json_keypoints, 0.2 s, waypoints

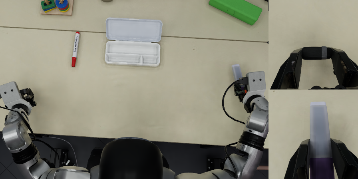R 347 -339 60, 73 16 -66, 21 -98 0, 27. L 254 384 65, 68 31 -66, 43 -90 1, 39. Camera 66 -3 933, 25 2 -97, 8 -100 0
{"right": {"points": [258.4, -357.3, 139.5, 341.6, -315.6, 60.1, 351.4, -361.4, 60.3]}, "left": {"points": [172.3, 346.9, 144.9, 266.5, 357.6, 65.5, 241.2, 411.2, 64.9]}}

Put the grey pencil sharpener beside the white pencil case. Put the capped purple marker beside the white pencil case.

{"right": {"points": [259.8, -355.4, 142.9, 346.2, -326.6, 64.2, 350.4, -346.1, 64.2]}, "left": {"points": [171.1, 344.5, 145.5, 256.3, 373.2, 65.3, 247.7, 391.3, 65.1]}}
